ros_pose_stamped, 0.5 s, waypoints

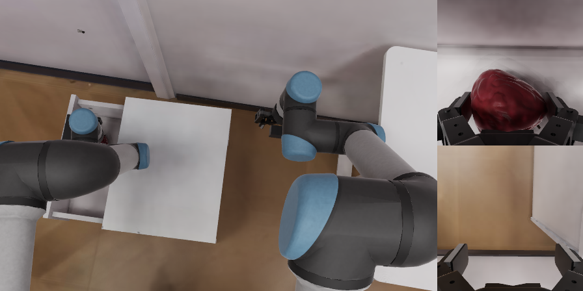R 669 -47 -165, -6 7 -100, -4 100 7, 85. L 585 544 -409, -1 15 -99, 100 4 0, 71. Camera 320 69 989, 23 4 -97, 16 -99 0
right_pose: {position: {x: 0.6692, y: -0.0473, z: -0.1647}, orientation: {x: 0.022, y: -0.999, z: -0.034, w: 0.028}}
right_gripper: {position: 0.0848}
left_pose: {position: {x: 0.5855, y: 0.5435, z: -0.4089}, orientation: {x: -0.691, y: -0.719, z: -0.054, w: 0.056}}
left_gripper: {position: 0.0708}

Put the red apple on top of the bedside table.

right_pose: {position: {x: 0.6690, y: -0.0476, z: -0.1649}, orientation: {x: 0.023, y: -0.999, z: -0.034, w: 0.028}}
right_gripper: {position: 0.0846}
left_pose: {position: {x: 0.5880, y: 0.5366, z: -0.2869}, orientation: {x: -0.691, y: -0.719, z: -0.055, w: 0.054}}
left_gripper: {position: 0.0308}
